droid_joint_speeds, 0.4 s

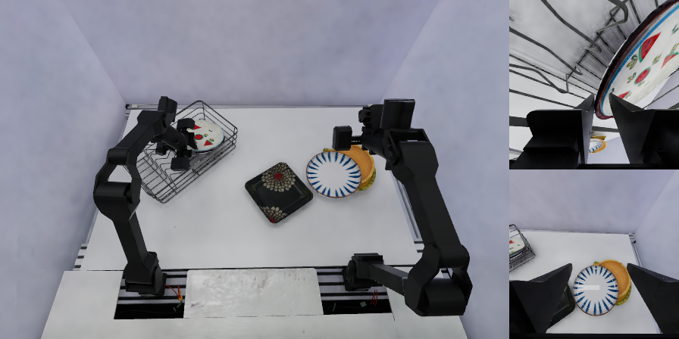R joints 0 69 73 -43 -1 -1, 353 -302 297, 78 2 -63, 3 -100 1, 85. L joints -5 116 94 -53 19 -91, 437 212 100, 20 -34 -92, 97 -7 24, 18. Camera -103 3 852, 52 -1 -85, -2 -100 0

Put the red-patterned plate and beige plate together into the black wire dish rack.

[0.00, 0.00, 0.00, 0.00, 0.00, 0.00, 0.02, 0.00, 0.00, -0.01, 0.01, 0.00, -0.01, 0.61]
